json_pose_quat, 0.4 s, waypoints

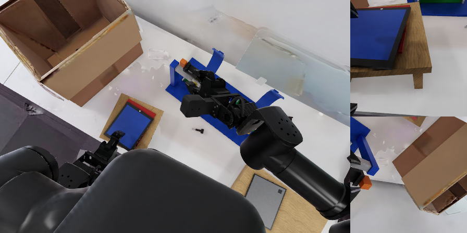R 407 94 313, 35 76 -56, 73 15 66, 32. L 124 245 88, 62 0 -78, -78 1 -62, 107. Camera 159 20 966, 17 9 -98, 47 -88 0
{"right": {"position": [0.407, 0.094, 0.313], "rotation": [0.052, -0.453, -0.756, -0.469], "gripper": 0.032}, "left": {"position": [0.124, 0.245, 0.088], "rotation": [0.235, -0.666, 0.670, -0.230], "gripper": 0.107}}

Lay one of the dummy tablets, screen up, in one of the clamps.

{"right": {"position": [0.428, 0.103, 0.339], "rotation": [0.151, -0.612, -0.687, -0.360], "gripper": 0.034}}
